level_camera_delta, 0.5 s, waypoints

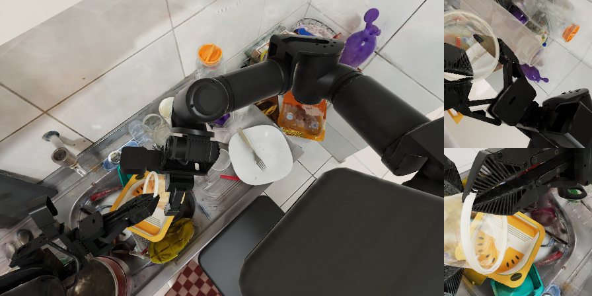R -154 625 78, -40 89 -22, -12 19 97, 81. L -162 555 60, 80 24 56, 55 -66 -51, 3. Camera 925, 0 95 32, 100 0 0

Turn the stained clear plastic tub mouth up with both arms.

R494500500507515541490 L518502496508516543497
